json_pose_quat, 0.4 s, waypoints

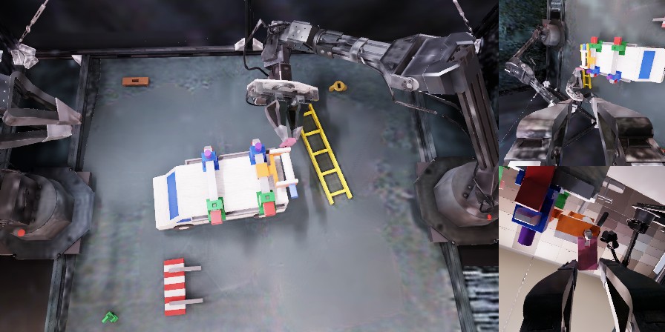R 107 -67 165, -97 -3 -22, 12 -90 -42, 18. L 6 233 439, 0 -72 -69, -13 68 -72, 22. Camera -188 29 822, 34 -2 -94, -3 -100 1
{"right": {"position": [0.107, -0.067, 0.165], "rotation": [0.128, -0.760, -0.183, 0.611], "gripper": 0.018}, "left": {"position": [0.006, 0.233, 0.439], "rotation": [0.025, 0.061, -0.917, 0.394], "gripper": 0.022}}

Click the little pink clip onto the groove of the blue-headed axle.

{"right": {"position": [0.106, -0.061, 0.151], "gripper": 0.000}}
